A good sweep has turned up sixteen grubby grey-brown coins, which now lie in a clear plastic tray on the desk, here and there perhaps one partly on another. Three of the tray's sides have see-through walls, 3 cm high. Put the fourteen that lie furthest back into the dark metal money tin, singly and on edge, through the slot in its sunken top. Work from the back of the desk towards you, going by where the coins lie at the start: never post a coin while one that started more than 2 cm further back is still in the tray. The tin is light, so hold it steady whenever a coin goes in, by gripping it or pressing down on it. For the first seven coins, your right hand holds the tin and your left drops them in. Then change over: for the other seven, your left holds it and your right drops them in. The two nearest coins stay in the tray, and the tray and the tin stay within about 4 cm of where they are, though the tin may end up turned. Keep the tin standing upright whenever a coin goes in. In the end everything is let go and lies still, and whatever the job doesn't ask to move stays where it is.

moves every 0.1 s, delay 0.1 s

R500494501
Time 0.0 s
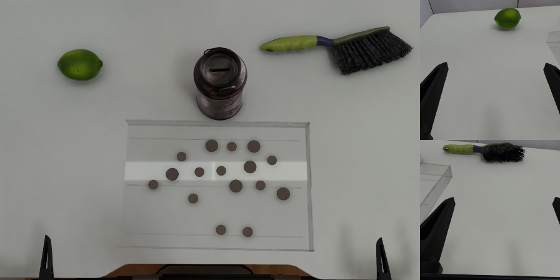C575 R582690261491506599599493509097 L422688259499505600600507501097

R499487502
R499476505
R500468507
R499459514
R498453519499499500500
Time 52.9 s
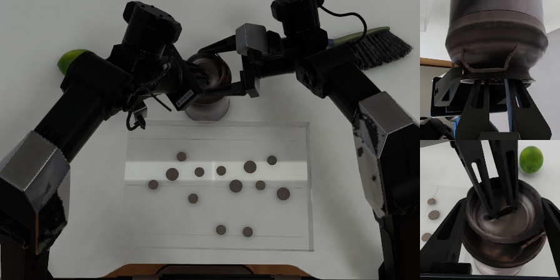C575 R496682329404525489489499599070 L497683329555577534448499586018

L499501500499499501514
L499501500499499501506
hold
L500502500
hold
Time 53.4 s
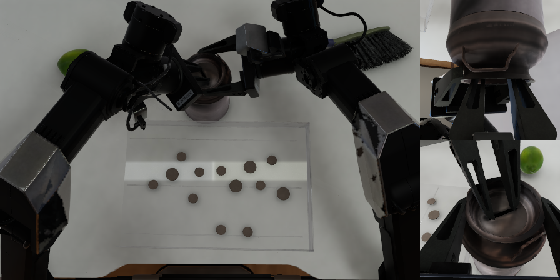C575 R496682329404525489489499599070 L497683329554577533448500585023

hold
hold
L499495499
L497489498
L496481492503502503500
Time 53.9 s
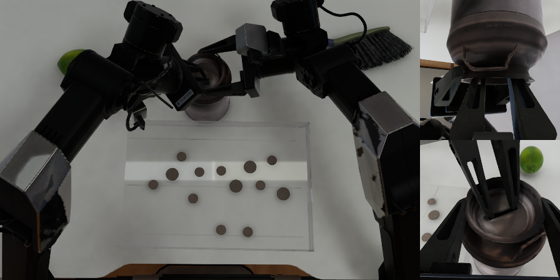C575 R496682329404525489489499599070 L496682328553579532447500585023

L496475487507503506500
L499477481509504511507
L501480476509505515507
L501487474508507516505
L501492477508507516500
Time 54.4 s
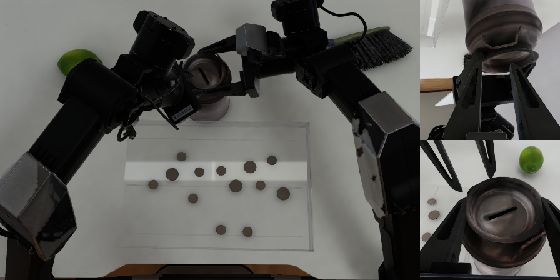C575 R496682329404525489489499599070 L494676320536585539455479587030

L499499478506507517500
L500500479506508517500
L500506481505508517500
L500511482503508517500
L500516483501508518500
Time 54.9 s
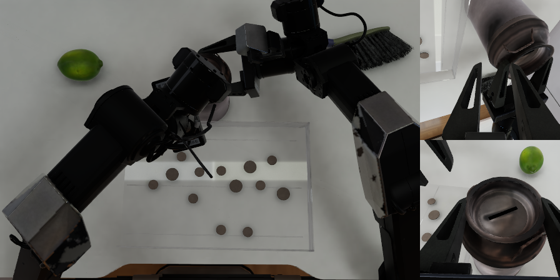C575 R496682329404525489489499599070 L492678310511589544475460588030

L500520485501509518500
L501524487500510518500
L499524487499510518500
L499522490498511517500
L498523492497512517500
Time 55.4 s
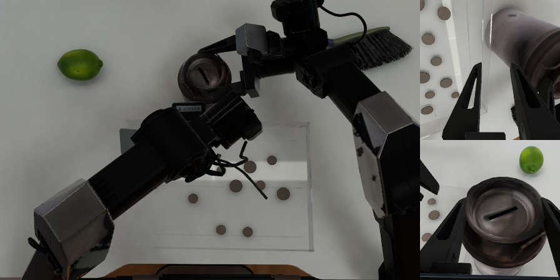C575 R496682329404525489489499599070 L491688304490590543504457590030

L498522494497512516500
L498521495497512516500
L497519496497513516500
L497518496497513515500
L497517497498513515500
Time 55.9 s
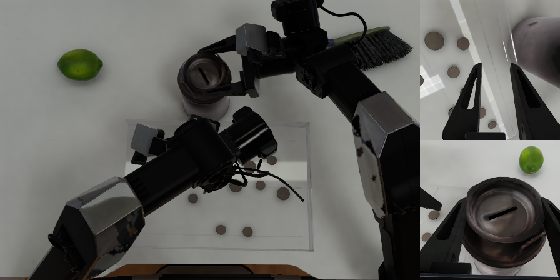C575 R496682329404525489489499599070 L489697303475587542532466588030

L498516498498513515500
L498515497498513515500
L497515497498513515500
L497516497499513515500
L497515498499513515500
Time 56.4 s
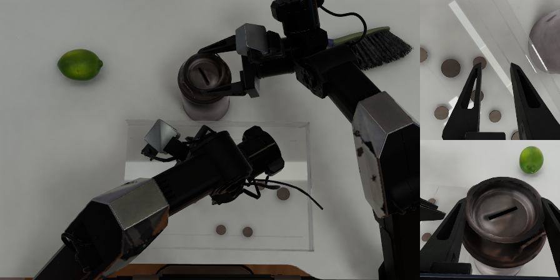C575 R496682329404525489489499599070 L487705302461579548561484577030

L498514497499511513500
L499512497499508509500
L499510498499506507500
L499508499500505506500
L500505499500503503500
